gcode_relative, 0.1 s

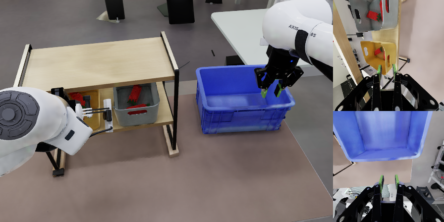R 474 -425 248, -1 0 -100, -10 -100 0, 39. L 434 167 286, 67 1 -74, -74 -1 -67, 37. Camera -69 -11 806, 68 -11 -73, -16 -99 0

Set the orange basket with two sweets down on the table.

T1 G91 G1 X0.0 Y0.0 Z0.0 A0.0 B0.0 C0.0 S38.2
T2 G91 G1 X5.7 Y0.3 Z-7.2 A0.0 B0.0 C0.0 S37.5
